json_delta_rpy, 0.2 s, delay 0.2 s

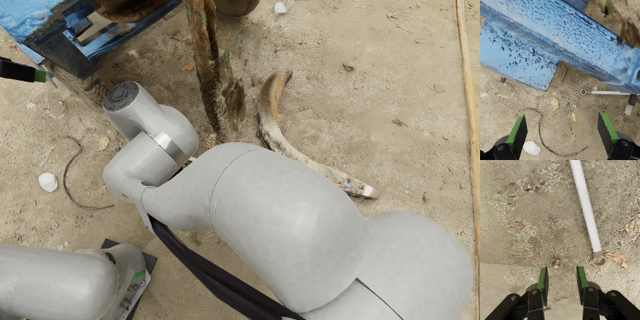R 320 233 106, -4 -11 -99, 94 -34 0, 39. L 348 521 391, 48 0 -88, 2 -100 1, 88. Camera 164 -6 838, 31 10 -95, 33 -95 0

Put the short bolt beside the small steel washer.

{"right": {"position": {"x": -3.0, "y": -5.9, "z": -11.8}, "rotation": {"roll": -0.9, "pitch": 0.5, "yaw": -2.0}}}
